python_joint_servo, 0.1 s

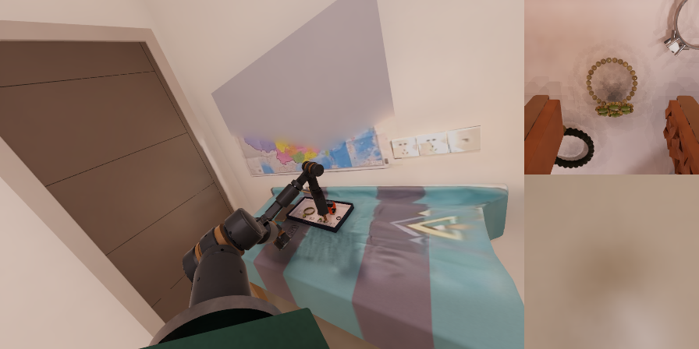R joints 117 -88 72 77 -8 -50 -157, 516 -418 -253, 54 1 -84, -2 -100 -2, 72. L joints -129 -44 84 -93 -45 112 22, 482 750 38, 0 1 -100, -32 -95 -1, 29. Base. Head 77 37. Camera 200 39 609, 11 94 -31, 90 -23 -38
right.servo_j([2.045, -1.532, 1.264, 1.350, -0.138, -0.868, -2.733])
right.gripper.move(0.072)
left.servo_j([-2.246, -0.764, 1.461, -1.615, -0.785, 1.954, 0.377])
left.gripper.move(0.029)
base.move(0.000, 0.000, 0.000)
head.move(1.344, 0.646)

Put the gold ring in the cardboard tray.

left.servo_j([-2.318, -0.726, 1.461, -1.631, -0.829, 2.042, 0.359])
left.gripper.move(0.027)
